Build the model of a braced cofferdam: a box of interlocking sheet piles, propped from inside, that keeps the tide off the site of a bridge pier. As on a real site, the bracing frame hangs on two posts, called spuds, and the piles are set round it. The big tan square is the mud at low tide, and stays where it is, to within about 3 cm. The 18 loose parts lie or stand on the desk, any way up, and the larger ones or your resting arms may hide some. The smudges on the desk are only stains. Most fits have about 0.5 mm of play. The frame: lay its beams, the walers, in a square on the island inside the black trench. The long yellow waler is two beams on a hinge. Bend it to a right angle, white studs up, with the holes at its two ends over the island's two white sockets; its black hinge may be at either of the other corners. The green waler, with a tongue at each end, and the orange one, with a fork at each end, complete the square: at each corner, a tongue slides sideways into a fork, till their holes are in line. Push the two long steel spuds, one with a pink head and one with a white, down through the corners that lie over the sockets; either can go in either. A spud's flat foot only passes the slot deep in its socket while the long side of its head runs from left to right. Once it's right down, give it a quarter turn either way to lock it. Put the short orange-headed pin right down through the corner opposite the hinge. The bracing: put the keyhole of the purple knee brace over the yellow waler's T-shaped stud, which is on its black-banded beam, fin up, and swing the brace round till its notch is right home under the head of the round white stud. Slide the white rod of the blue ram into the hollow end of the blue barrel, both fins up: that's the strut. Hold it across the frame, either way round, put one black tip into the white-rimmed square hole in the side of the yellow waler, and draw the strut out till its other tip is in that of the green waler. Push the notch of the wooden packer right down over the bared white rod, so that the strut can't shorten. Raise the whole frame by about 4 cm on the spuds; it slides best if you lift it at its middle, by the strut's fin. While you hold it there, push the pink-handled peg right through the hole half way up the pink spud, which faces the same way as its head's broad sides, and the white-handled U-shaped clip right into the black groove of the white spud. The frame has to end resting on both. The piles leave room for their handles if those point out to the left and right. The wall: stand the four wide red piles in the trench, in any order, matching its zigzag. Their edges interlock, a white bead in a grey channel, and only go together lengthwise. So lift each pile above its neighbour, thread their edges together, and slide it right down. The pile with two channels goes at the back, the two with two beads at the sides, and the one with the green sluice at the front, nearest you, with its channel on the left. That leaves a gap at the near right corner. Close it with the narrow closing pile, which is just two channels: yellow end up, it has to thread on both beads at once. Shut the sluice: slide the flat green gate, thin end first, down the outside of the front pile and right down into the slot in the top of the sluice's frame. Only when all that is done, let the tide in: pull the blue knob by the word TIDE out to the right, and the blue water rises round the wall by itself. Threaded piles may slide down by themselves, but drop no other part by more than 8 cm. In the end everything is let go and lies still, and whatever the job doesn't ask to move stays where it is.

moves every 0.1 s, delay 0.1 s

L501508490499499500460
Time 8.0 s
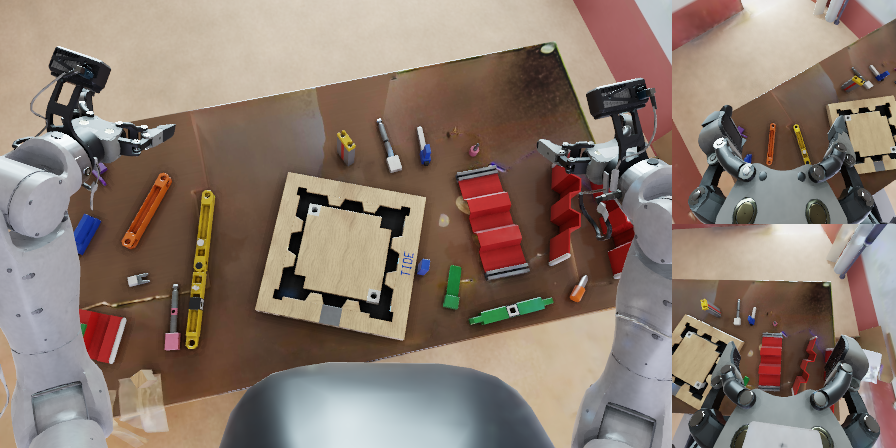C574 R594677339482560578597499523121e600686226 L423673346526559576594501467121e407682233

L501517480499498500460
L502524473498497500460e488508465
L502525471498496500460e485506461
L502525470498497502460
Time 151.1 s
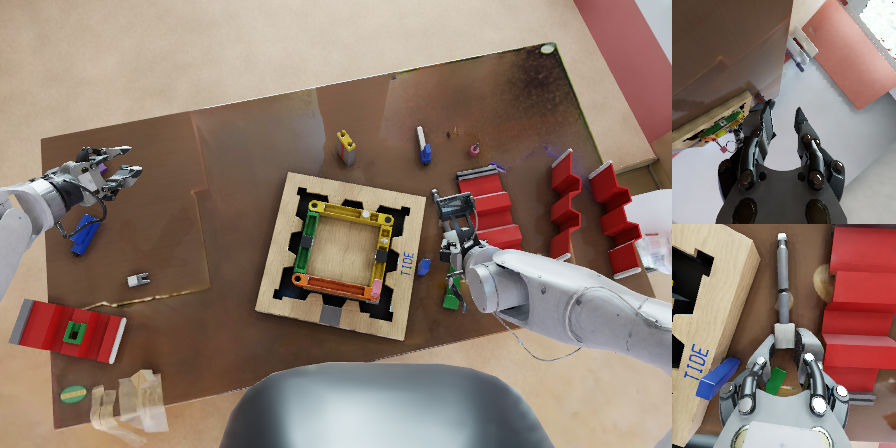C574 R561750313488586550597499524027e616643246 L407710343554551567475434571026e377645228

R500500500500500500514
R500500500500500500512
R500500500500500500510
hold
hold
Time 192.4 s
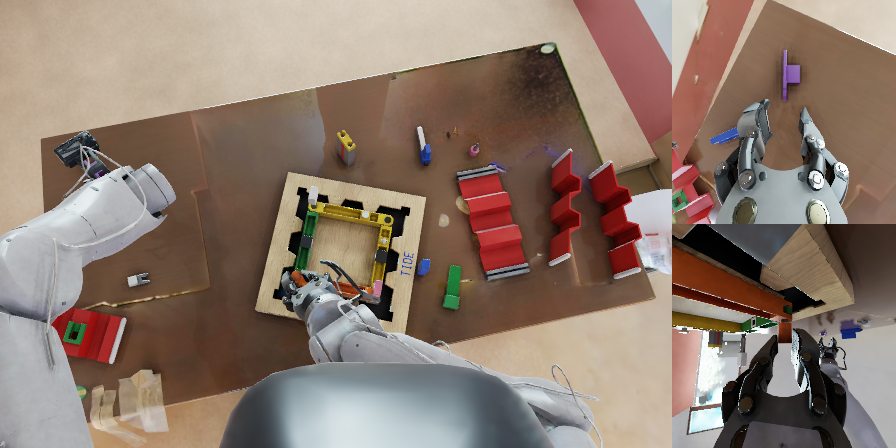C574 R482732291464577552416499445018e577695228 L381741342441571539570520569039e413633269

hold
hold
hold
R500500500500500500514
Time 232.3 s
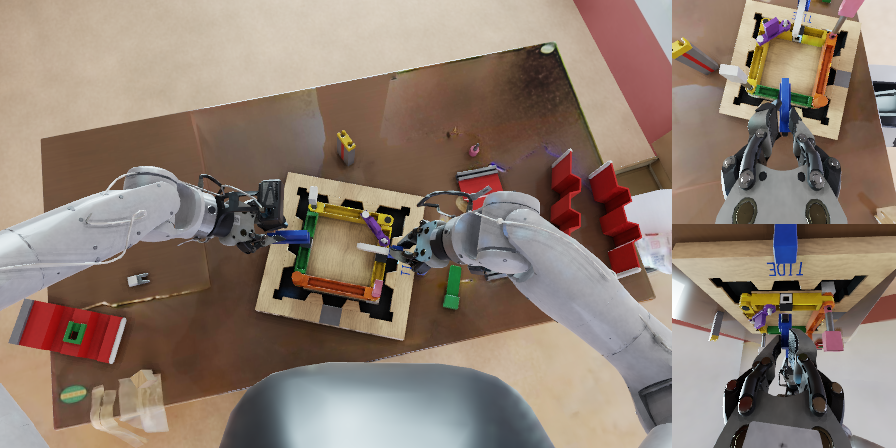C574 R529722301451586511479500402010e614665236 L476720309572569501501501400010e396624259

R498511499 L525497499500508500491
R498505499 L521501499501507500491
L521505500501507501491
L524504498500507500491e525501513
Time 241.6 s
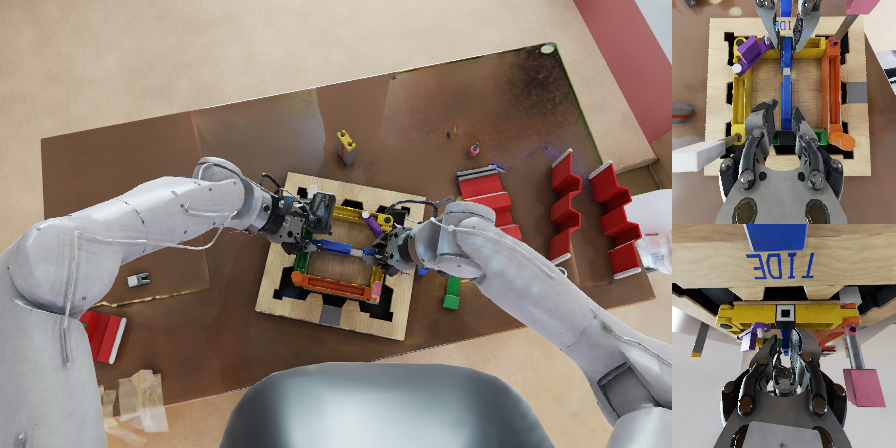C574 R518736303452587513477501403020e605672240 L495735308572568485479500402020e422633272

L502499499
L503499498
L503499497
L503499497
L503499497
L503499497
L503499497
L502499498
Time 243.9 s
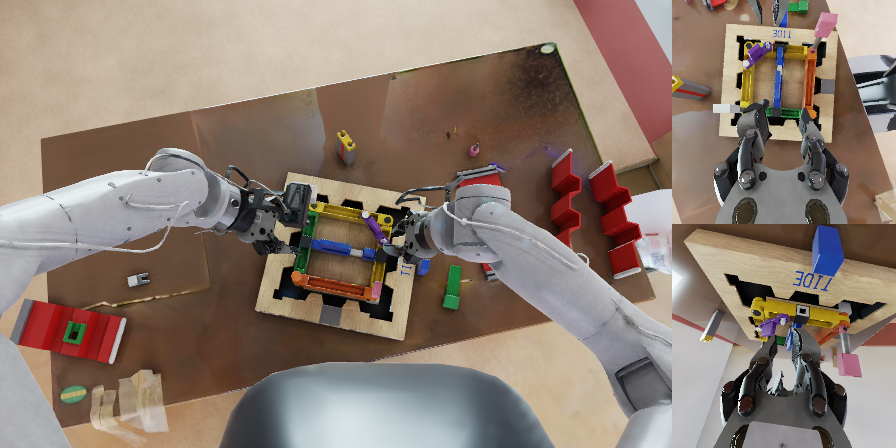C574 R528727307461591514492512401020e608666243 L485716305570571489486498401040e410614267

R508501508502495495500 L482495487500495503500
R510502510504493493500 L475498482500493504500
R513502512505492492500e500487509 L469498477499492505500
R507501507503495495500e501487508 L480498486499495503500
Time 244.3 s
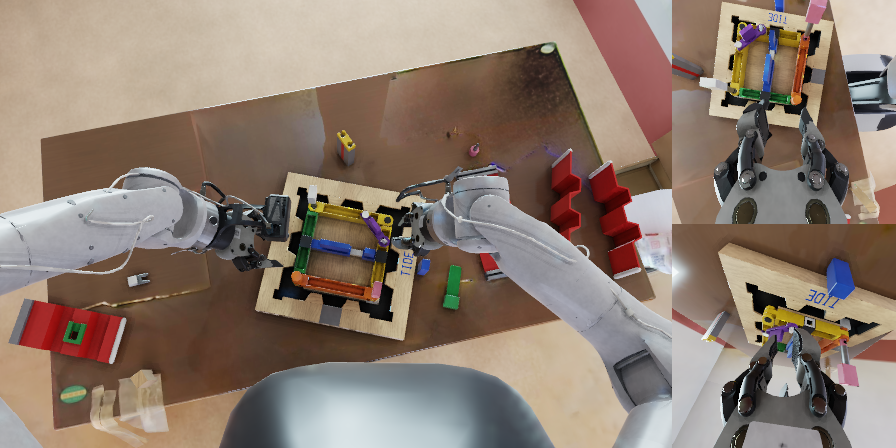C574 R532728311468593515502517402020e607664245 L476713298566575494494497400040e402607260

R510501509503495494500 L481499485499495503500
R514502511504493492500 L475500482499493505500
R514502513505492492500 L469500477498492505500
R507501508503495495500e500487507 L481499486499495503500
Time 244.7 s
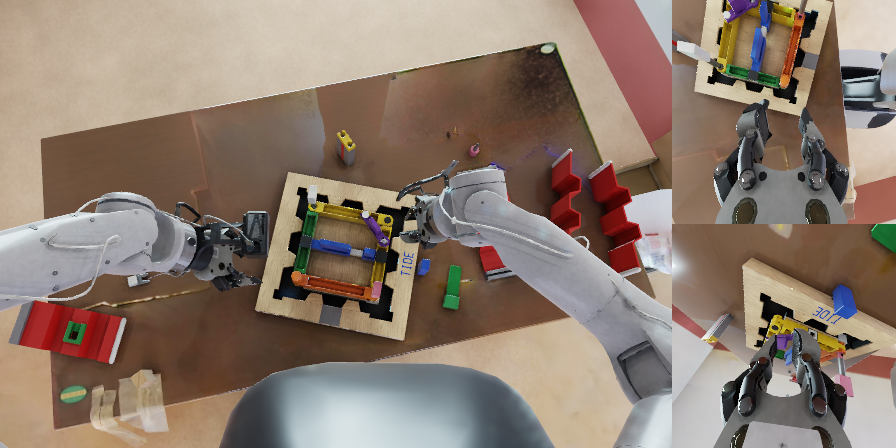C574 R536728315475595518514522403020e607660247 L467713291562579498503495400040e394603252

R508501507502496495500e500484508 L481500486500495503500
R512501511504493492500 L475500482500493504500
R515501514505492491500 L470501477499492505500
R507501507503495495500 L481500486500495503500
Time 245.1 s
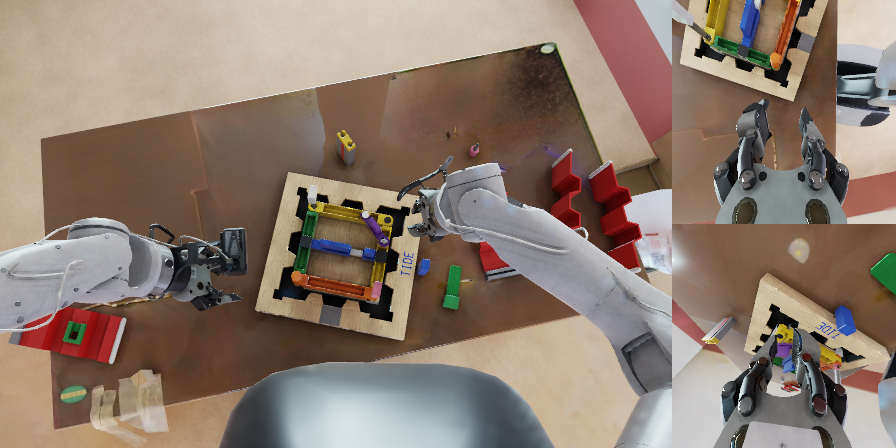C574 R540728319482596521526526407020e607655250 L456713283557582503513494401040e387601242

R508501507503495495500e500483507 L482499486500495503500
R511502510504493493500e500479509 L475500482499493505500
R517500514505492491500 L471500477499492505500
R509500509503495495500 L481499486500495503500
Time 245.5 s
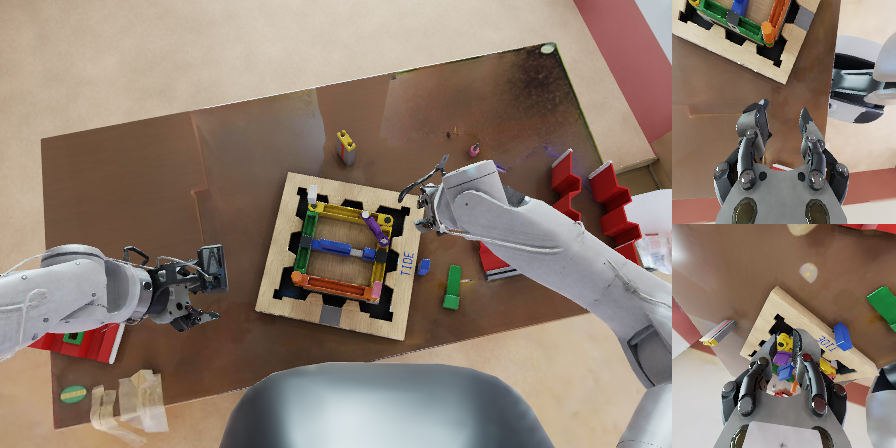C574 R544729323488596525537528411020e606651253 L447713275551586506521494403040e381600231

R508501508503495495500 L482499486500495503500e498489483
R511502510504493493500e497481509 L475500482500493505500
R513502512504492492500e496476510 L469501477499493506500
R511499510503494493500 L480500486499495503500
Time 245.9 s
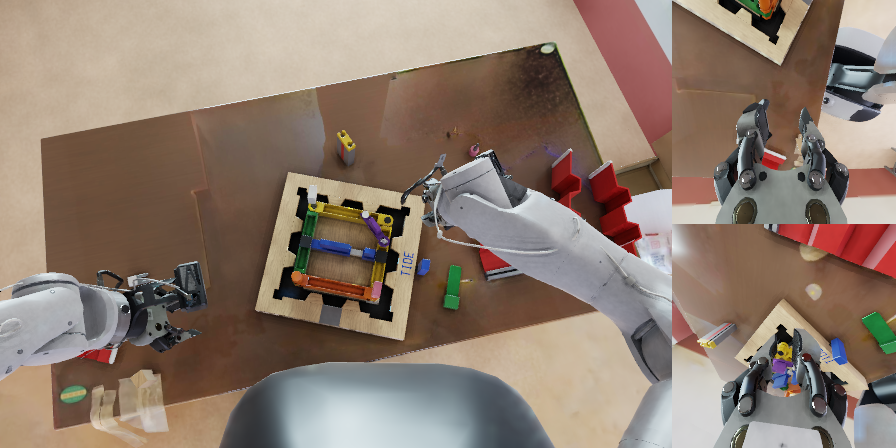C574 R547730326493595529547529417020e606647254 L439713268546588510530495405040e380595223

R510499509503495494500 L480500486499495504500
R511502510504493493500 L475501481499493505500
R513502512505492492500e494480508 L469501476499492506500
R508501507503495494500e493477509 L479501484499495504500
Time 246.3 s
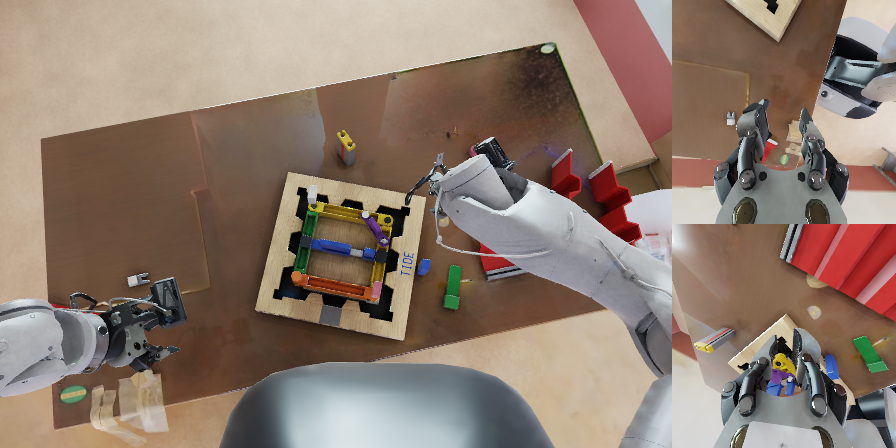C574 R551730330498594534557529423020e604643256 L430713261540591512538495408040e384587219

R511498509503494493500 L480501484499495504500
R512500512504492492500 L475501481500494504500
R514502513505492492500 L469502475499493505500
R508501508503495495500e493485506 L479502484499495504500
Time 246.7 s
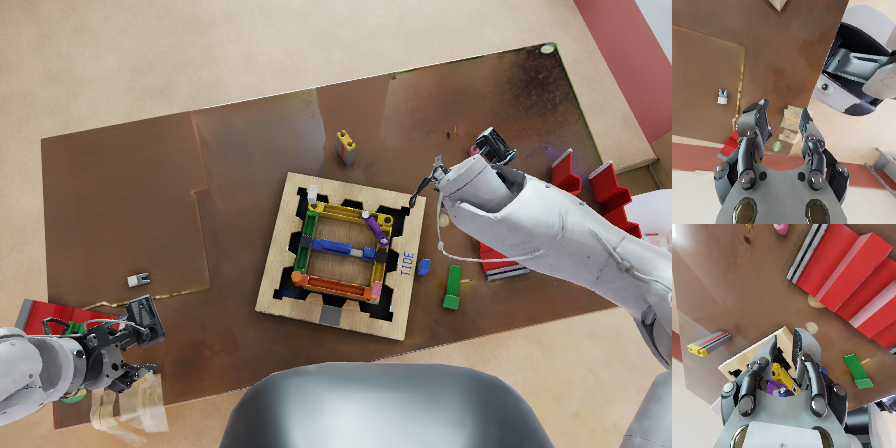C574 R555730334503592539567527431020e602636259 L421713254534593514546497411040e387582216

R509501508503495495500e491482507 L481507485499495504500
R512499512505492492500 L477512482499493505500
R515500513505491491500 L472515476498492506500
R508501507503495494500 L483509484498495503500
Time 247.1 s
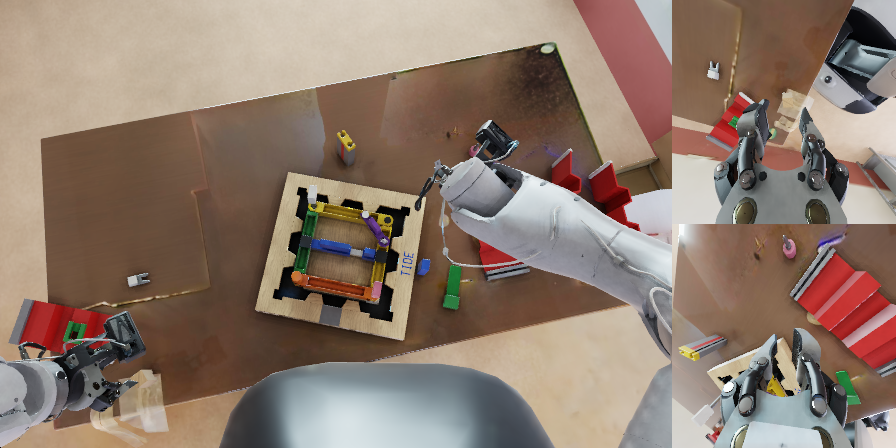C574 R558730337506590544574525438020e600632260 L413716248528595516552499415040e389580216

R509500509503495494500 L493519491499497502500e491514510
R512501512505492492500e491489505 L496531497500497502500e481529512
R514501512505492492500e490489505 L498533494498497501500
R516500514505490489500 L499527498
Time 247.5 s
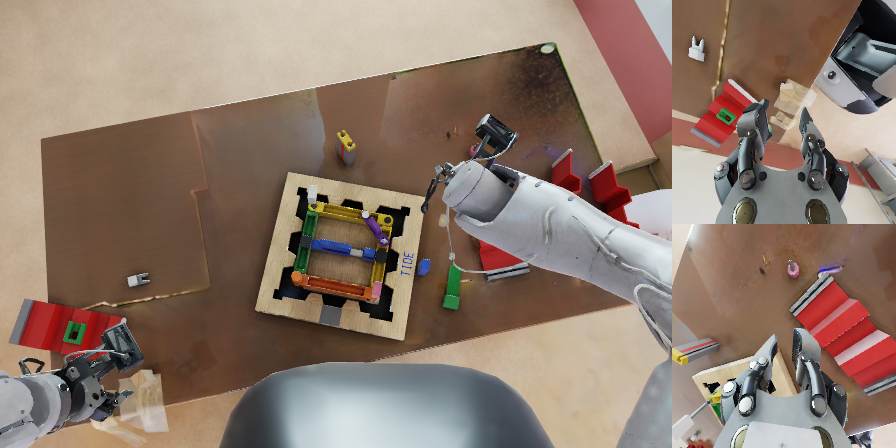C574 R563731342510586550583521448020e598630262 L408725243522596516558500419040e384586218

R518500518507488488500 L501524501
R520503519507487487500 L501514501
R520504518506487488500 L500505500
R512503511504492493500 L498501501
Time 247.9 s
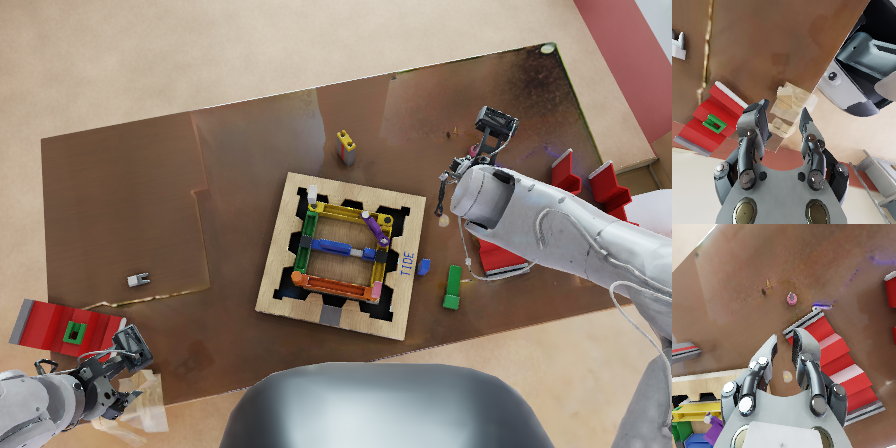C574 R569731349514578561593511465020e595628263 L409732243522596516559499419040e379595219

R510504509503494494500 L498501501
R508504511504493493500
R510506510504493493500
R506506505502496495500
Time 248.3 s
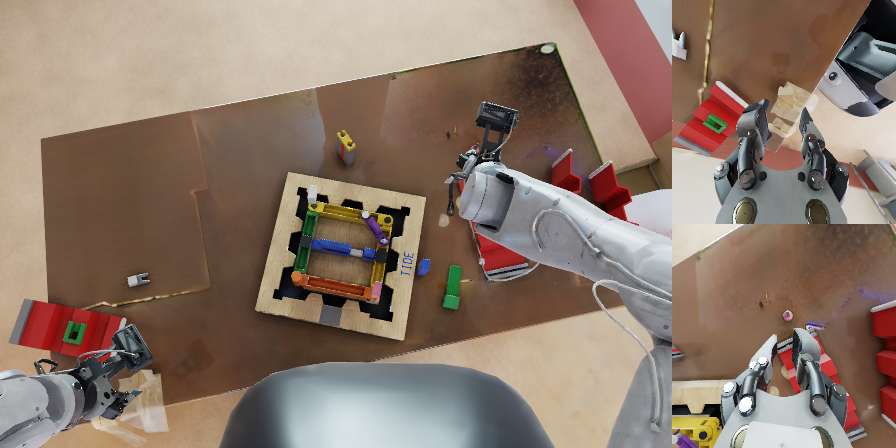C574 R573732354514573567597504475020e593629264 L409732243522596516559500419040e379595219

R504506504501498497500
R501506505
R502507505
R502508505
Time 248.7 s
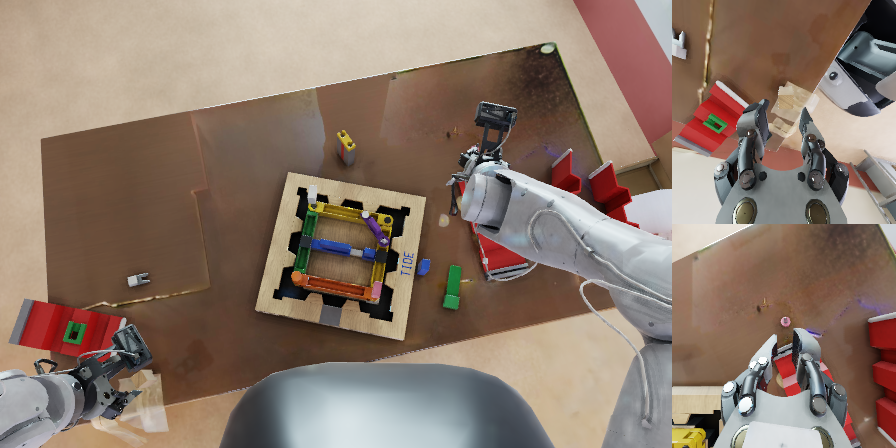C574 R575733356515571568597501478020e592631265 L408732243522596516559500419040e379595219

R502507505
R502507504
R501505502
R500503500
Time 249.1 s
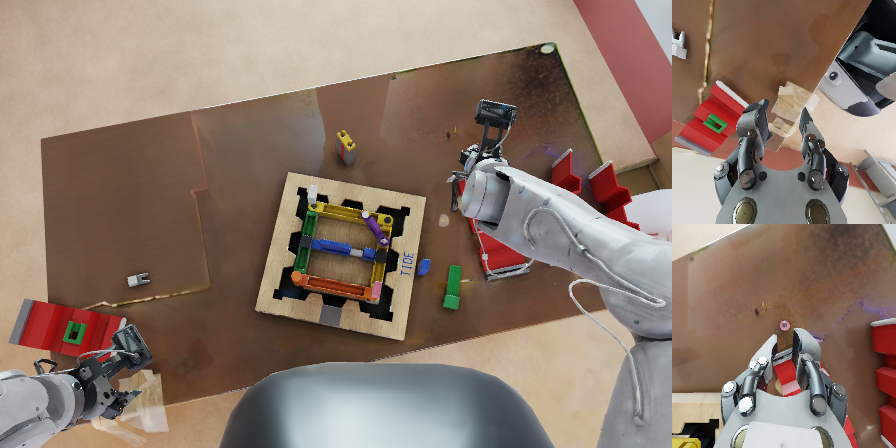C574 R576735358515571568597501478020e590633265 L408732243522596516559500419040e379595219

R499502499
R499502499
hold
hold
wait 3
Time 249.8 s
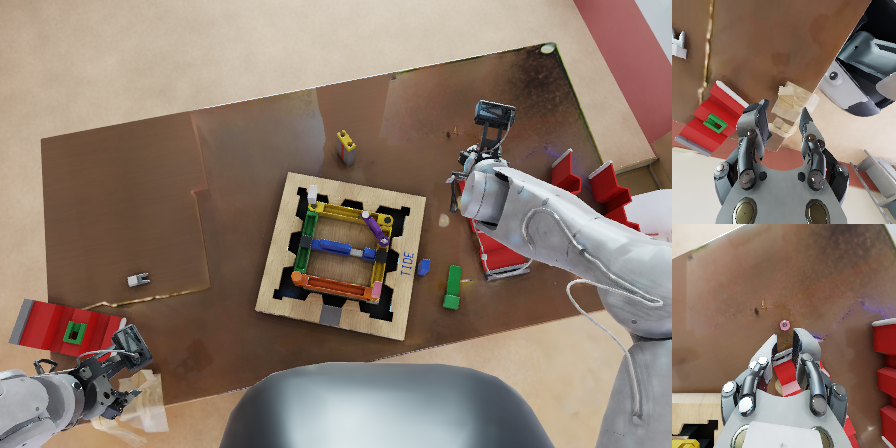C574 R575736358515571568598501478020e590634265 L408732243522596516559500419040e379595219

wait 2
R501506506 L502508500
R502511511500499499500 L503515501
R502509507 L504511500
R502508506 L503509502501499500500
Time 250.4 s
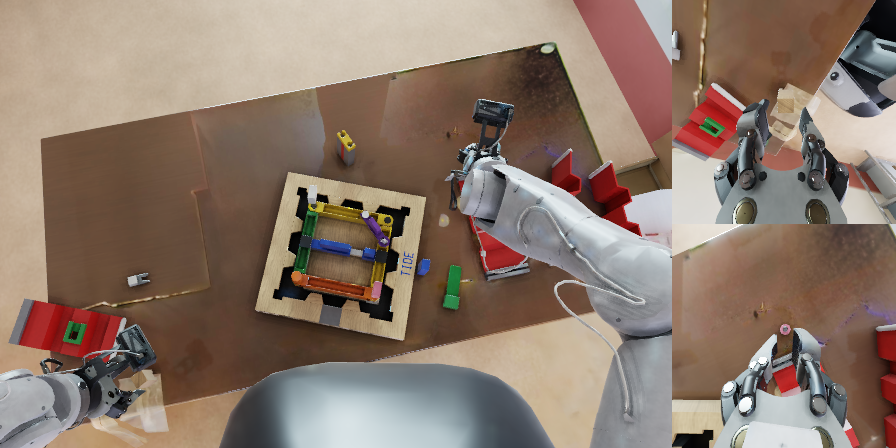C574 R576738360515571569598500479020e588637266 L409736244522596516559500419040e377599218

R502508508 L502510502
R503508508 L503510501
R502507506 L503508501
R501505503 L502505501
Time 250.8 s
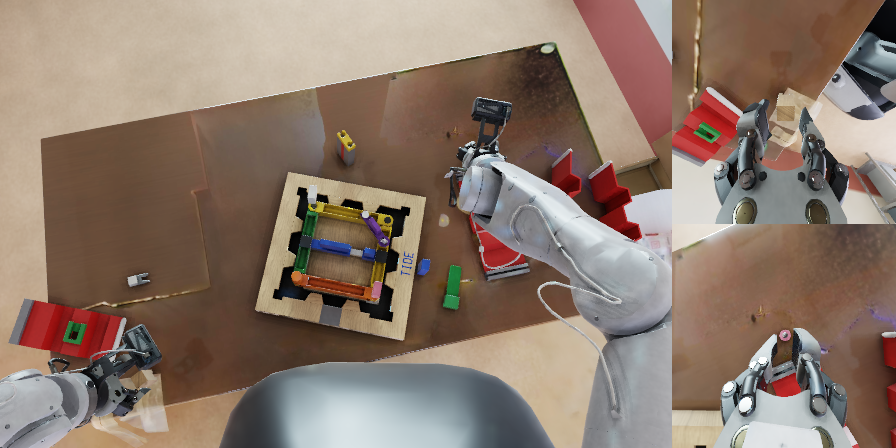C574 R576741363515571569598500479020e585640266 L410739244521596517559501420040e375603217

R501505503 L502505501
R501505504 L501506501
R502505505 L502507501
R501505505 L502506501
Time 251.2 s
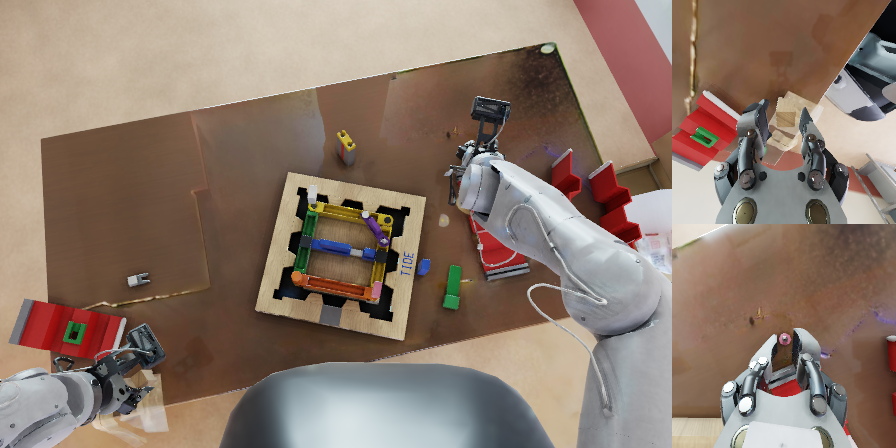C574 R577743364515571569598500479020e584643267 L410742245521596517559501420040e374607217

R501503502 L501503500
hold
hold
hold
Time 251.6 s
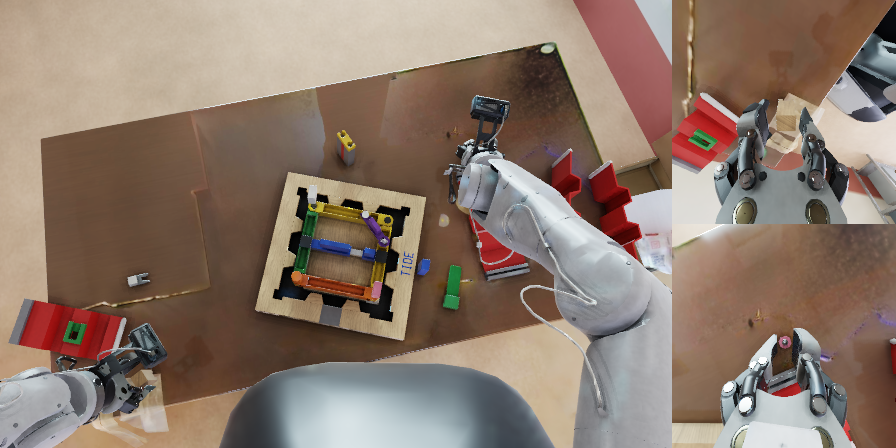C574 R577744365515571569598500479020e582644267 L410743245521596517560501420040e373608216

R500500500500500500479 L501500499500500500460
R500500500500500500479 L500500499499500500460
R501500500500500500490 L500500499499500500473
R500500500500500500495 L501500500500500500476
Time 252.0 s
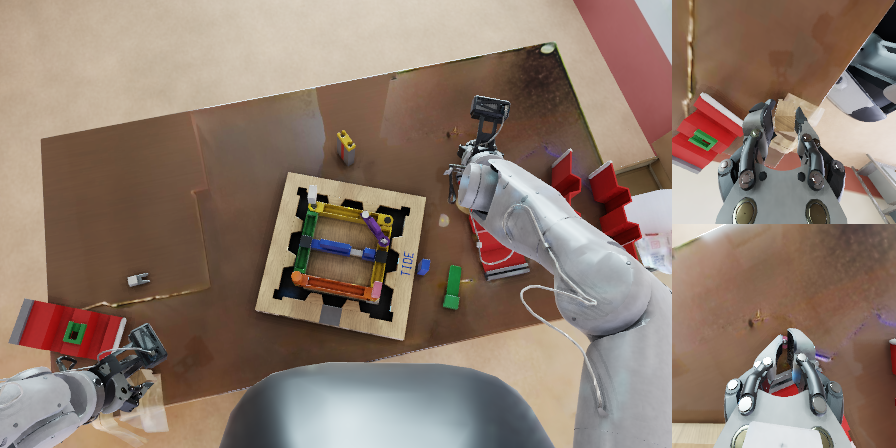C574 R577744365515571569598500479006e582644267 L410743245521596517559501420025e373608216

R500500500500500500495 L500500500500500500476
R500500500499500500495 L500500500500500500476
R500487500 L501486500
R500473500 L501473500
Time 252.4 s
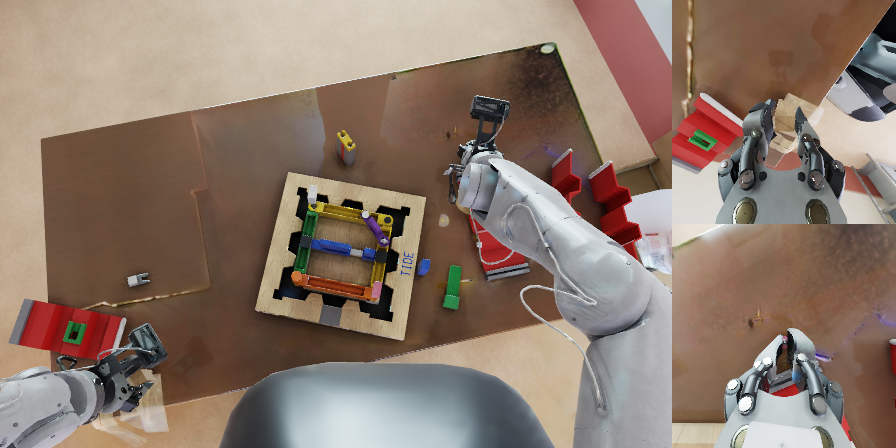C574 R577744365515572568598500479006e583643266 L411742245522596516559501419025e374607216

R498470491501496501495 L508468505500502500490
R495475481501491501495 L515469508500505500490
R494484473500490500495 L519471510500506500490
R493488473500490500495 L524478514500506500490
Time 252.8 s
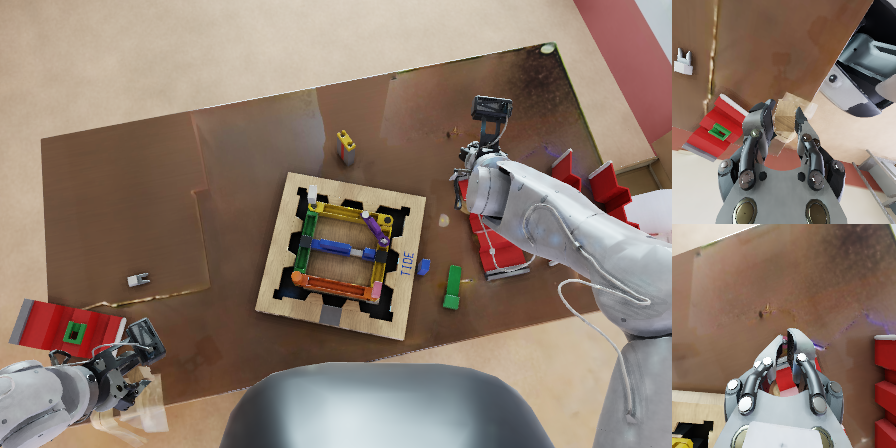C574 R575736361510572569599500486006e589634266 L413732246522596516557500418025e378597218

R491494470500489500495 L530484517501507500490
R491497468500488500495 L534486519501508499490e499504505
R496498480500493501495 L523491511500505499490e500503505
R496497481500493501495 L523495511500505499490
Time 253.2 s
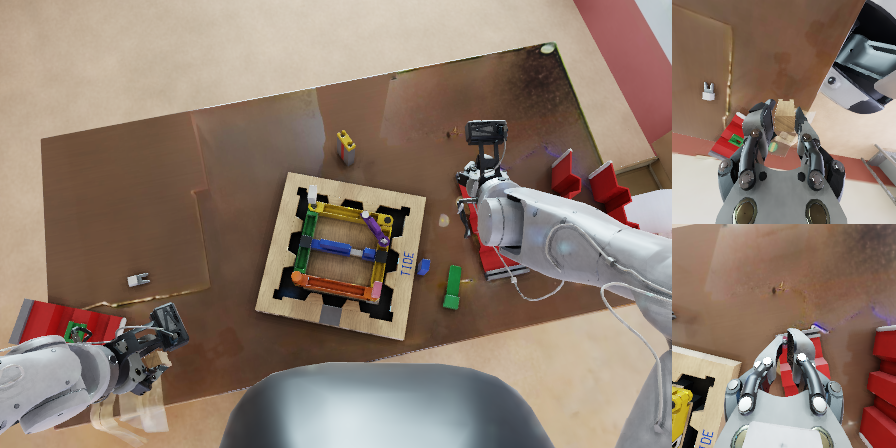C574 R571733348498572570600500504006e597625262 L424724253523596514548501412025e379595219

R492496476501490500495 L529496513500506499490
R490498468500489500495 L536494518501507498490
R495498481500494500495 L524496511500504499490
R495498481500493500495 L524497512500504499490
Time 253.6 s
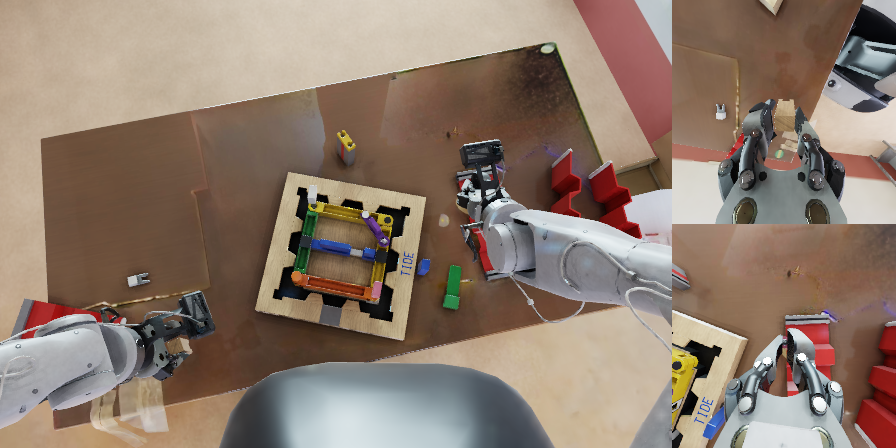C574 R567733338488572569599500517005e601622259 L433723259524596512541501409025e376603221

R492497476501489500495 L528497515500506499490
R491499468500488500495 L535495519500507498490e508511533
R496498481500494500495 L522498510500504499490e512495530
R495498481500493500495e509496492 L521499510500506500490
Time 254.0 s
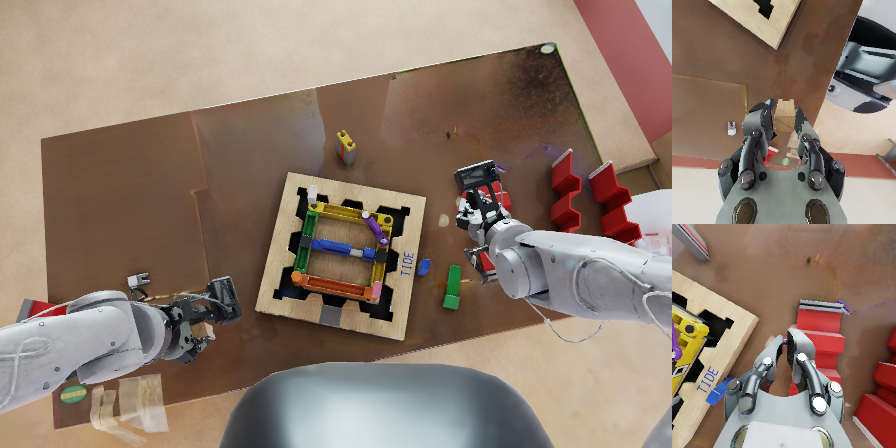C574 R564733329479571567595499530005e603619257 L443721264525596510535500406025e375611225

R491497476500490500495e510495491 L527498513499506500490
R490499468499489501495 L533496519500508501490
R495498481500493501495 L521498510500505501490
R496502484500494500495 L521498511500505500490
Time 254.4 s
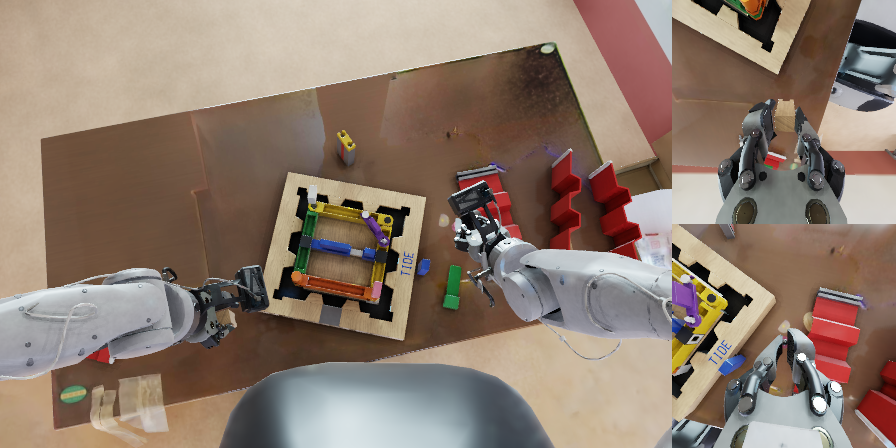C574 R561733318470572563590500544005e606617254 L454720271526596508526501404025e385606242

R493505480501492500495 L526498514500506500490
R491509474500490500495 L533496518501508500490
R496506483500494500495 L521498510500505500490
R500509493 L521498511500505500490
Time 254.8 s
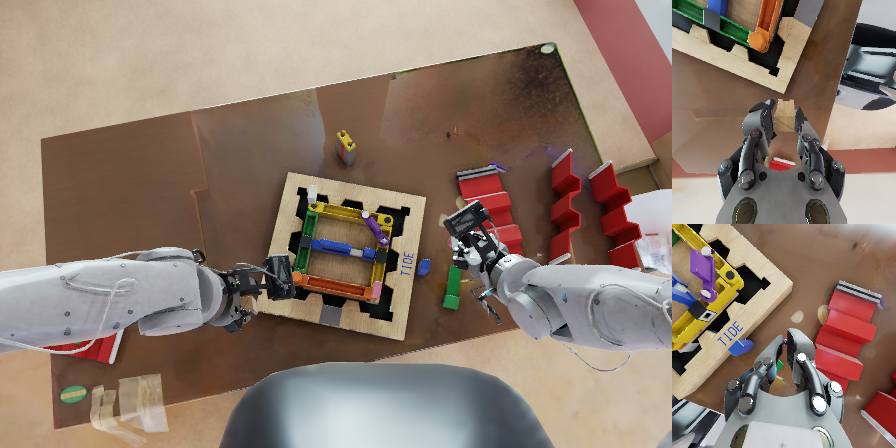C574 R558734311463571560585499553005e607617254 L462720276526596506519501402025e392605251

R500512499 L527497514499506500490
R500515500 L534496518500508499490
R499509501 L521498511500505500490
R500503501 L521498511500504500490
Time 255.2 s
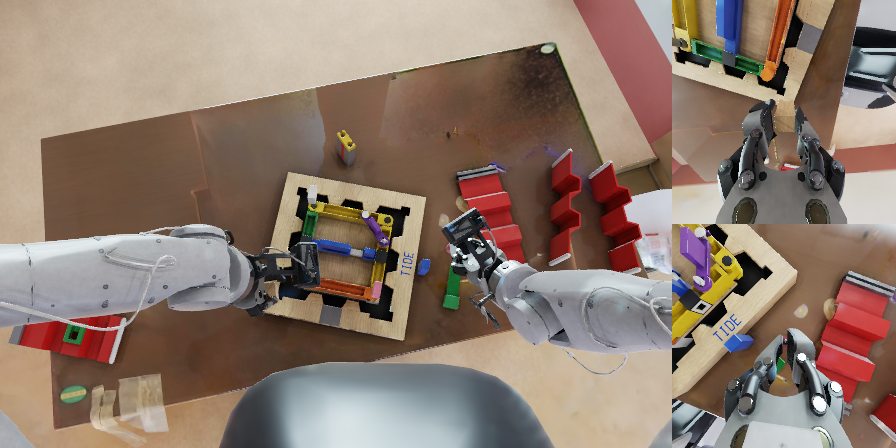C574 R558739309462571559584500554005e606620255 L472719282526596504511501401025e401604259

L527497514500506500490
L534496518500508500490
L521497510500505500490
L521497511500504500490
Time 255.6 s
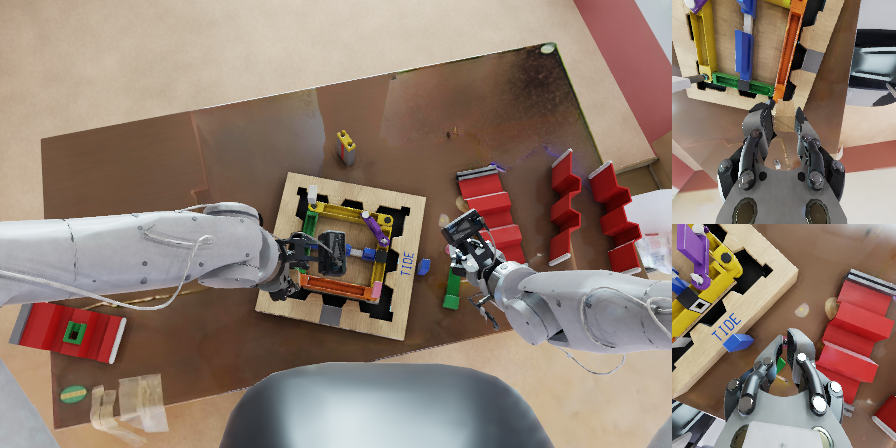C574 R558740309462571559584500554005e606621255 L483717288527596501502501400025e411605265

L526498514500506500490
L534496518500507500490
L521498511500504500490
L522497512500504500490
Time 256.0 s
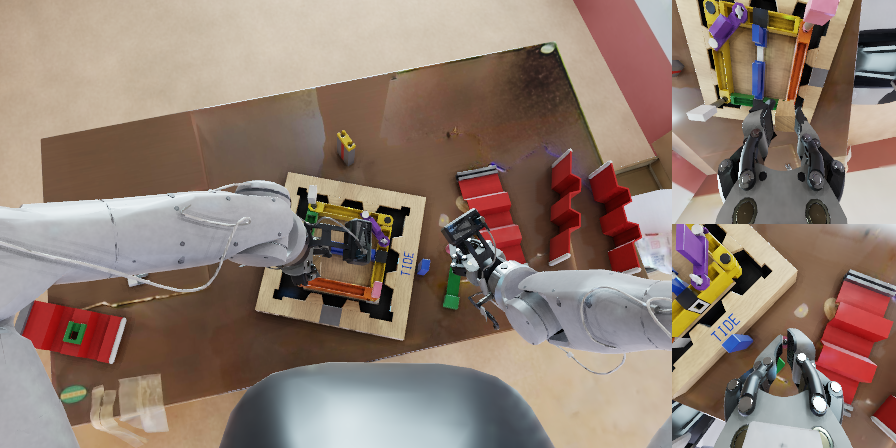C574 R558739309462571559584500554005e606621255 L492716294526596499495501400025e420606269

L527497514500506500490
L534495517500507499490
L521497510500505500490
L517501509500504500490
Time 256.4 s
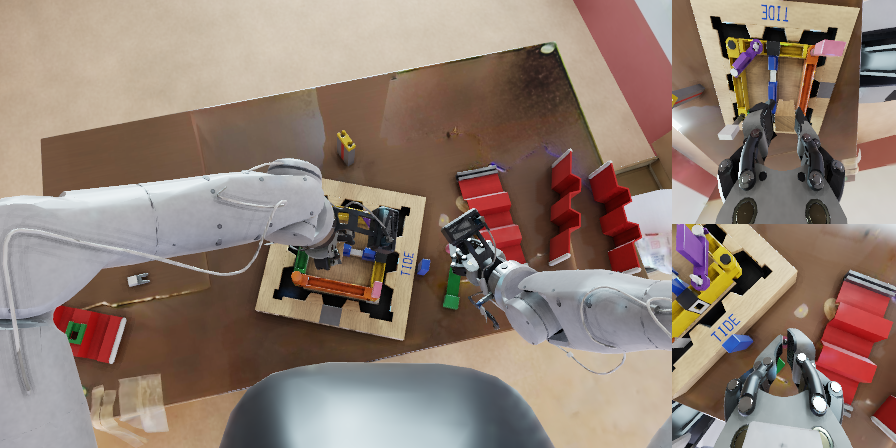C574 R558739309462571559584500554005e606621255 L502715299526596497487501401025e429608272

L518504509500504500490
L519504510500504500490
L516503507500503500490
L513503506500502500490
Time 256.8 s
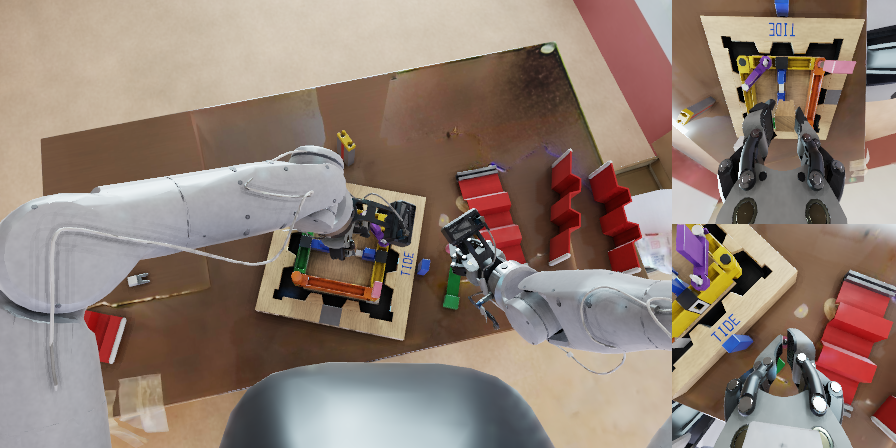C574 R558739309462571559584500554005e606621255 L508716303526596495481500402025e436611273

L507505502
L503507501
L501508499
L501508499
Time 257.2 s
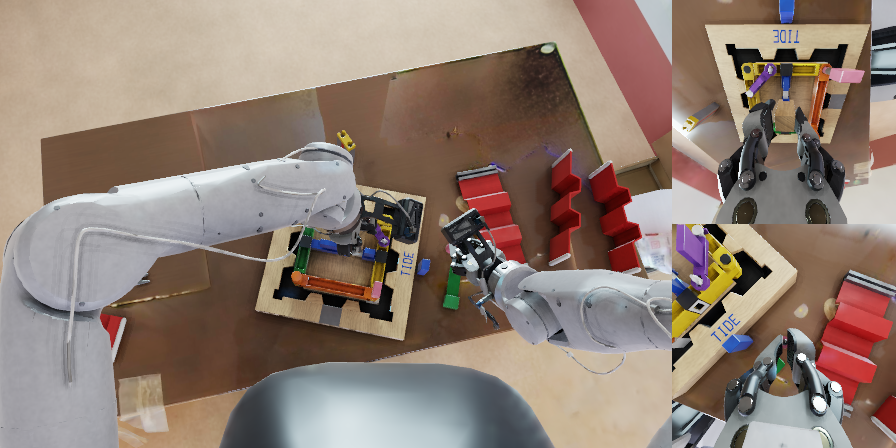C574 R558739309462571559584499554005e606621255 L511718305526596495480500402025e439613274

L500508500
L500507500
L500504500
hold
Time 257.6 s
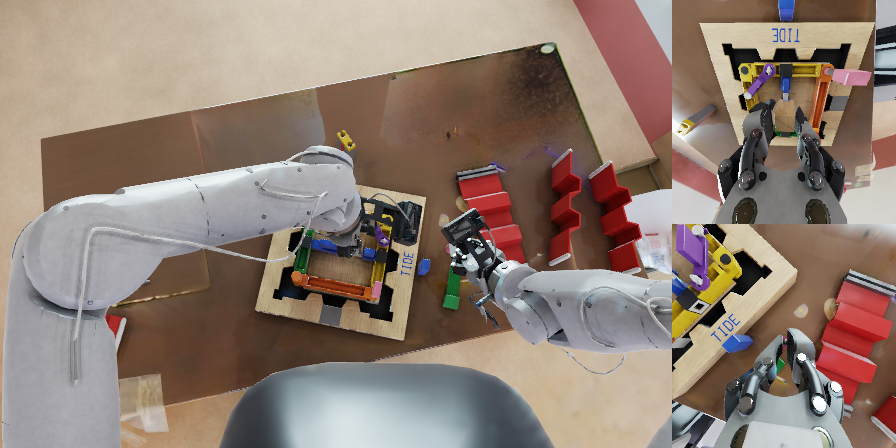C574 R558739309462571559584499554005e606621255 L511721305526596495480500402025e439615274

hold
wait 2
R499504500499500500508 L500505499502500499508
R499507500 L501510500503499498500
R500509499498500499500 L500514497
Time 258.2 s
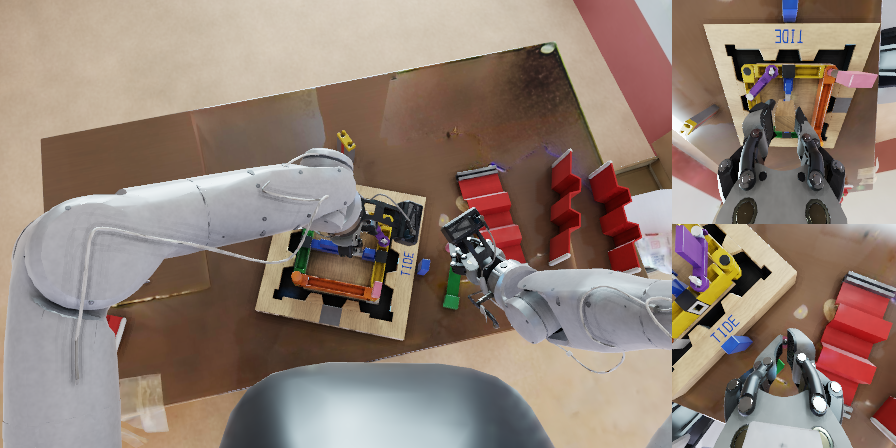C574 R558739310462571560584499554005e606621255 L512721305527596497480502402025e440615275

R500510498 L499515498
R499508499 L499515499
R499508498498500500500 L499515499
R500506499 L500513499
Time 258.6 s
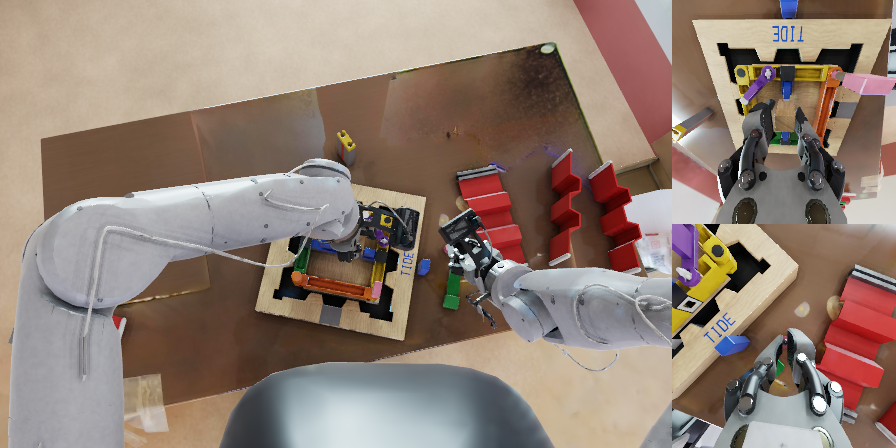C574 R558743310463572558584499554006e605623257 L511728305528596498481503402026e440619275

R500506499 L500512500
R500504498 L500507500
R500502498 L500506500
R500501498 L500506500
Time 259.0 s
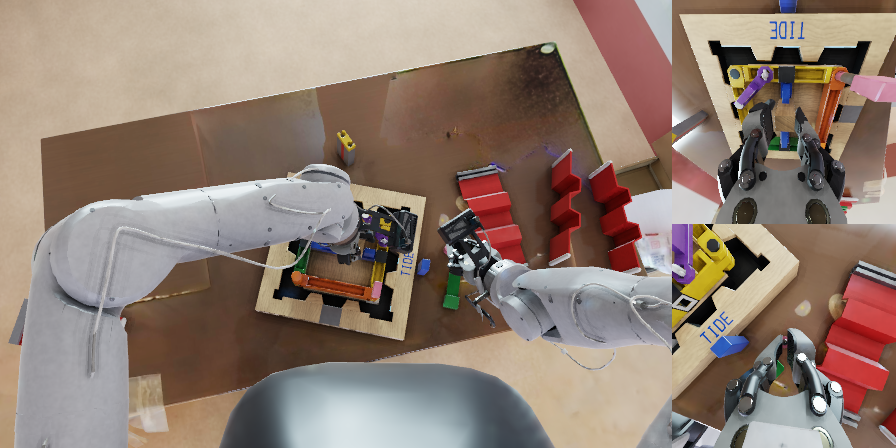C574 R558744310463573558584500554006e605624257 L511731305528596498481503402026e441622275

R500501498 L500507500
L500507500
L500508500
L499508500
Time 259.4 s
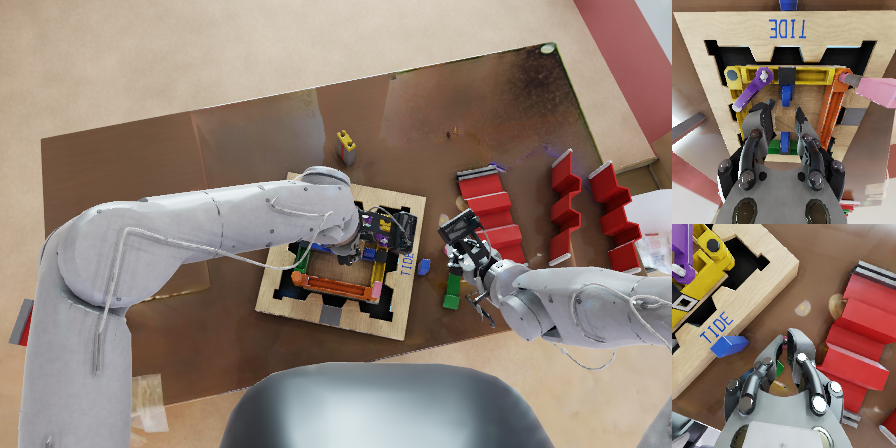C574 R558744310463573558584500554006e605624257 L512734305528596498481503402026e441623275

L500505500
hold
hold
L499502499
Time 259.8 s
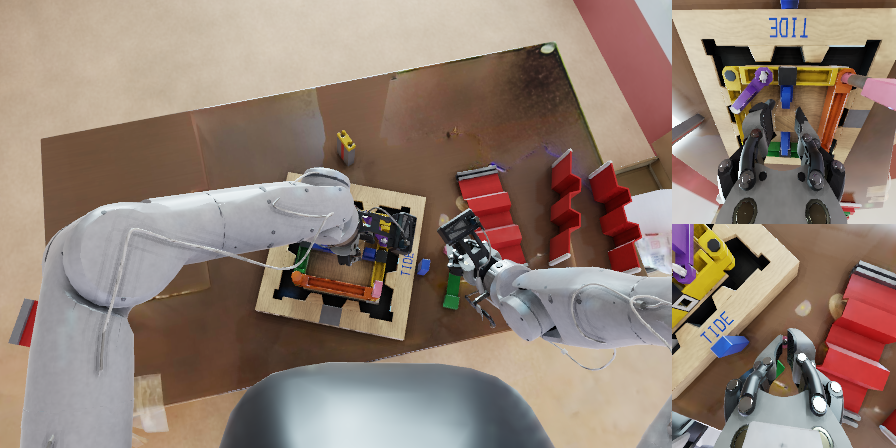C574 R558744310463573558584500554006e605624257 L512735305528596498481503402026e442624275

L499502499
L499502499
L499502499
L499502499
L499502499
L499502499
L499502499
L499502499
L499502499
R500501500500500500514 L499502499500500500514
R500501500500500500512 L499502499500500500512
R501501501500500500508 L499501499500500500508
R501498503
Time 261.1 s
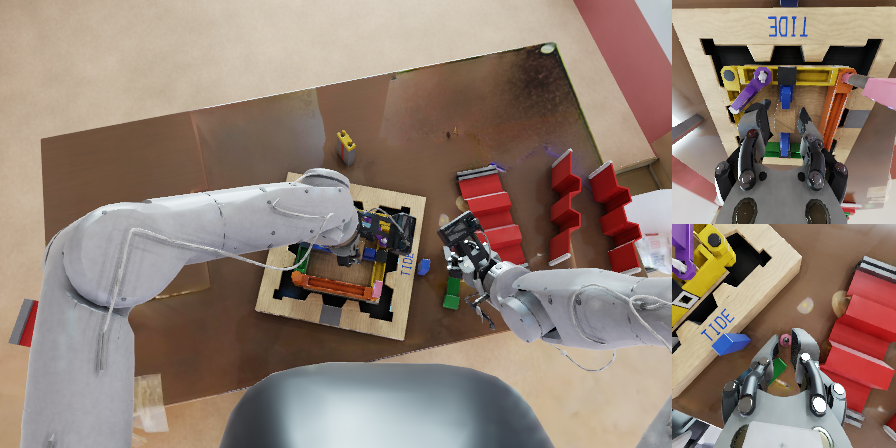C574 R558745309463573557584501554016e605624257 L511736305528596498481503402036e442624275

R501498504
R501498504
R500497504
R500497505
R500497505
R500497504
R500497504
R500497505
R500497505
R500497505
R500497505
R500497505
R500498504
R500498503
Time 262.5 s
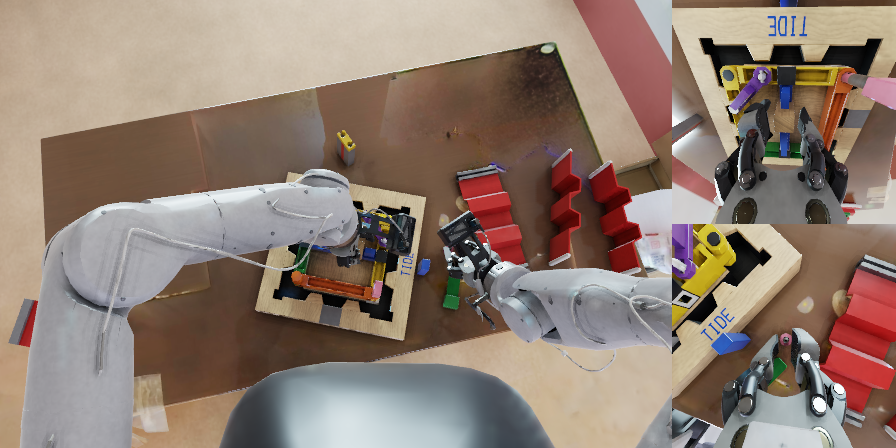C574 R558745309462573557584501554017e605624257 L511736305528596498481503402037e442624275

R500498502
R500499502
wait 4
R504489494500500500515 L497487500
R508478486500500500515 L494474500
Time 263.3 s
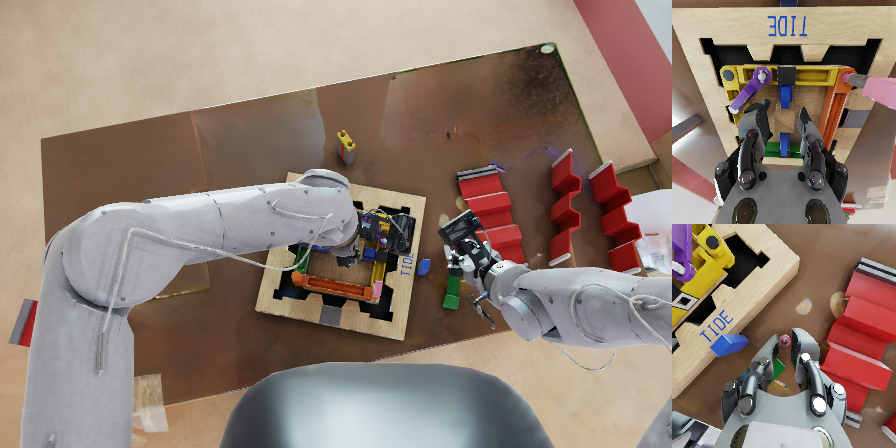C574 R558744309463573557584500554019e605623256 L511735304528596498481503402037e441624275

R517472487502497501510 L503471502500495498500
R523471491505494502500 L513476500500492497500
R528472495506494501500 L517481498500491496500
R528474496505494501500 L523488498500490496500
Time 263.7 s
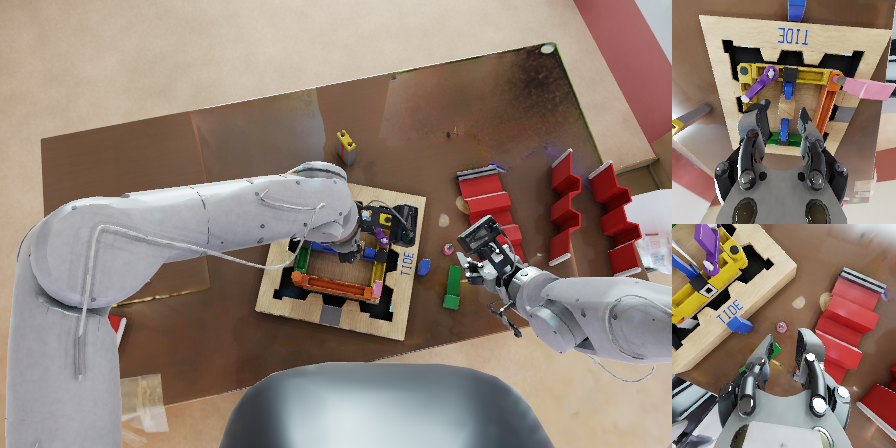C574 R564734304457570557580499560031e610615250 L513726305530595501489504401037e439618275

R529474498505493502500 L527495498500489496500
R531474499506493502500 L531499495500489496500
R522484501504496501500 L519500496500494497500
R521484501504496501500 L519500496500494497500
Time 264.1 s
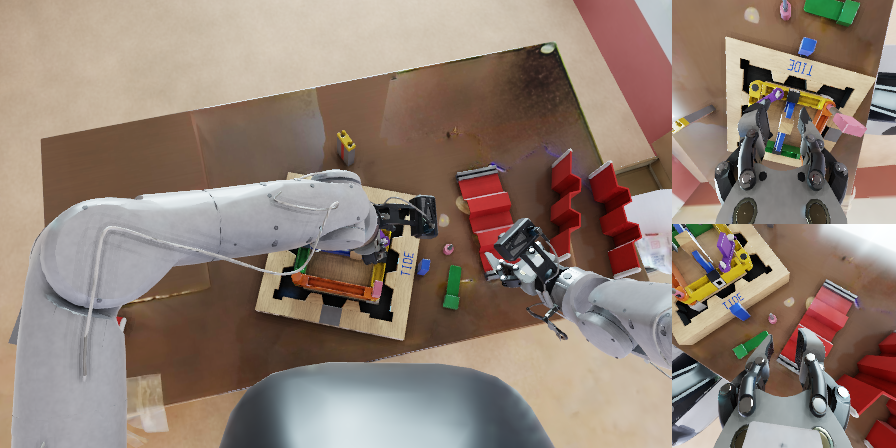C574 R573725303449565557573498568031e615609244 L521723305534594507504506400037e441618275

R524478499505493502500 L525500498500490496500
R532475500506493501500 L532500495499489496500
R521484502504497500500 L520500496499494498500
R521484501504496501500e507497487 L521500497500493497500
